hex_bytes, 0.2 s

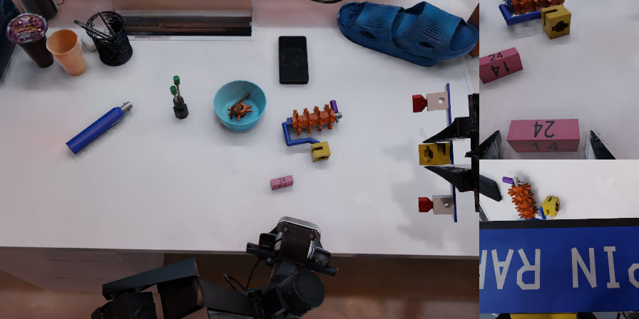R 290 612 321, -51 77 39, 6 48 -87, 34. L 95 829 270, 27 36 90, 96 1 -29, 60. Camera 843, -2 89 46, 100 3 0

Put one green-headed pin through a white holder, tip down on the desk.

800800800800800800BC493B7C77908017B783D4C4
